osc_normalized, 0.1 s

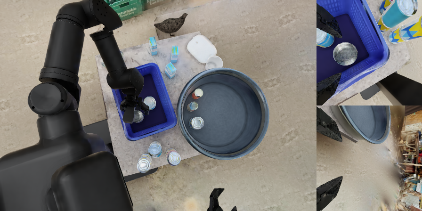R 482 -348 205, 78 19 -59, 25 -97 1, 95. L 140 188 101, -16 -32 -93, -89 46 0, 95. Camera 239 81 1113, 4 11 -99, 95 -30 1

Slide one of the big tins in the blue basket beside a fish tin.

[0.000, 0.000, 0.000, 0.000, 0.000, 0.000, -1.00, -0.004, -0.012, -0.008, 0.006, -0.004, -0.027, -1.00]
